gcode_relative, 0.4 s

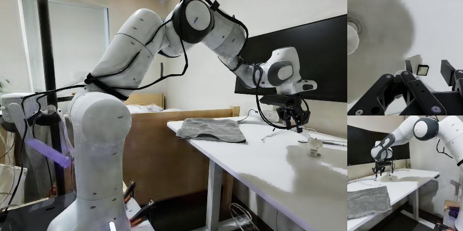R 771 -126 70, 30 -10 -95, 32 95 0, 46. Camera -61 -440 261, 53 82 -19, 84 -54 1

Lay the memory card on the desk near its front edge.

G91 G1 X21.4 Y-1.4 Z-10.9 A-0.4 B-0.4 C-2.0 S47.0
